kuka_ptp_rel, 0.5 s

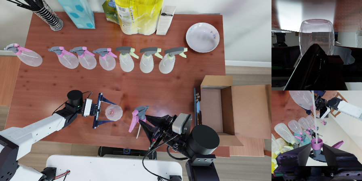R joints 1 66 48 -16 -55 14, 295 -149 254, 43 84 -31, -54 52 66, 29. L joints -24 120 53 29 68 37, 315 2 61, -7 -97 -24, 100 -8 1, 76. Camera 310 -146 713, 18 7 -98, 6 -100 -6

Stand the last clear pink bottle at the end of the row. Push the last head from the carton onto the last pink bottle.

R: PTP_REL {A1 8.34, A2 8.21, A3 2.60, A4 16.14, A5 -7.29, A6 -18.10}
R: GRIP(0.0)
L: PTP_REL {A1 0.00, A2 -0.17, A3 -0.25, A4 0.56, A5 -0.08, A6 -0.48}
L: GRIP(35.2)
